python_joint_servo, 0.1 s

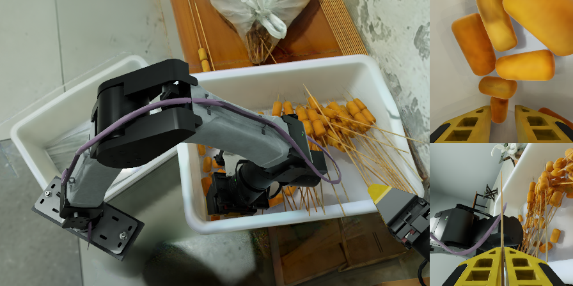R joints 8 52 15 18 -57 52, 223 -136 187, 39 91 -17, 29 -30 -91, 3. L joints -56 118 74 -73 7 -88, 128 83 25, -35 28 -89, 48 -76 -43, 22. Camera -78 -16 802, 38 21 -90, 47 -88 0
right.servo_j([0.144, 0.915, 0.270, 0.322, -0.999, 0.906])
right.gripper.move(0.003)
left.servo_j([-0.971, 2.053, 1.300, -1.266, 0.129, -1.541])
left.gripper.move(0.022)

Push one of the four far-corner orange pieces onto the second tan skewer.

right.gripper.move(0.001)
left.servo_j([-0.972, 2.075, 1.347, -1.277, 0.125, -1.553])
